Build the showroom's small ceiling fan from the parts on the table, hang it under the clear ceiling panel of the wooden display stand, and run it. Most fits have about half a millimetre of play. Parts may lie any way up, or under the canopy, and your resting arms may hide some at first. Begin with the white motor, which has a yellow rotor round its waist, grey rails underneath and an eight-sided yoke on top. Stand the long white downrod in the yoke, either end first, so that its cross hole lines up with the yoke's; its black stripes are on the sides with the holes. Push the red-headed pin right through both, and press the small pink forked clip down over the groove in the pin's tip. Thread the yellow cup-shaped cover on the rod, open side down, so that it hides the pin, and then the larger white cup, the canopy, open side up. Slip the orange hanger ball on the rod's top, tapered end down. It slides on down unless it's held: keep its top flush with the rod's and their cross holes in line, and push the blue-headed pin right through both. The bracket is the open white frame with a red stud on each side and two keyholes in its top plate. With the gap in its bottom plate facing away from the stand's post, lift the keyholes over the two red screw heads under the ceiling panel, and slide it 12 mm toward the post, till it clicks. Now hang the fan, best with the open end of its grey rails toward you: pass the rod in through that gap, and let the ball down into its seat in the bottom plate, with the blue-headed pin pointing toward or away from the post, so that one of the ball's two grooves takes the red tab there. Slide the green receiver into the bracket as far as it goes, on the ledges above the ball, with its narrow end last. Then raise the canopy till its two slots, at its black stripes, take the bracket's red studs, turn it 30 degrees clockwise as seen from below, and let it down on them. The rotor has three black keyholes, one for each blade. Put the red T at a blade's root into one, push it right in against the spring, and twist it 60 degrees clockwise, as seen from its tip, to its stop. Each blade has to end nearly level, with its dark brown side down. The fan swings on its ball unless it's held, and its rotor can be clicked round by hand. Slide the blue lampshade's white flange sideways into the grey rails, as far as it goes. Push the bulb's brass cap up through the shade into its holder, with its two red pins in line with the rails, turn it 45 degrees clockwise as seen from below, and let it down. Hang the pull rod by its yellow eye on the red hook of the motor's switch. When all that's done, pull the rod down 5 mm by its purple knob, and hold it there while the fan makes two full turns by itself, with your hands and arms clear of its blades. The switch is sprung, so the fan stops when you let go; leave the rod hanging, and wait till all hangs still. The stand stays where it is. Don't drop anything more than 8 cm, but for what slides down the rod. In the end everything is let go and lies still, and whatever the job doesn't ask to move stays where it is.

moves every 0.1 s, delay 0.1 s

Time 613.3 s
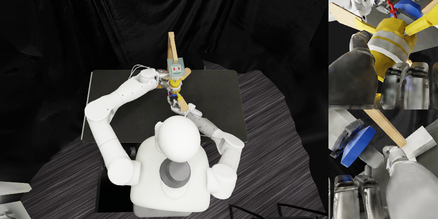C570 R519786385477472593597498524041e600756289 L516754386547587483533500594092e426702317

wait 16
R500501490e506501494
R501501471e517502483
R502501468e518501481
R502501485e509500491
R500500497
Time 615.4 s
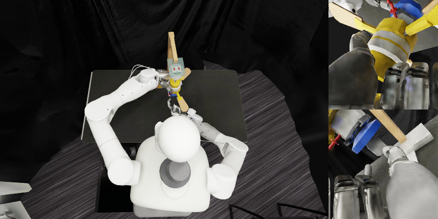C570 R520786376477472593597498524041e604757284 L516755386547587483533500594092e426702317

hold
hold
hold
R500503498499500499500e501501498
R500508491499500496500e503504492
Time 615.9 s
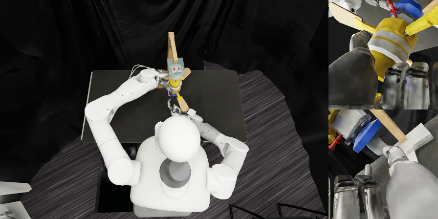C570 R520786375477472593597498524041e605757283 L516755386547587483533500594092e426702317

R501514483498501491500e505507484
R504518478498503487500e507509477
R508518474499504484500e508509471
R513517473499505482500e510508468
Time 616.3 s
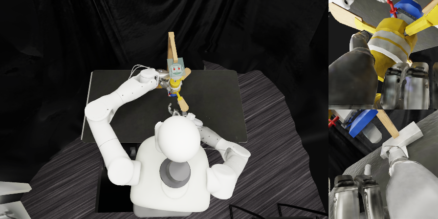C570 R521792368476477594596483521041e608760275 L516755386547587483533500594092e426702317

R520512474501507480500e510505466
R526506476503509478500e511503466
R529500478504509479500e510500468
R529495482504509481500e509498471
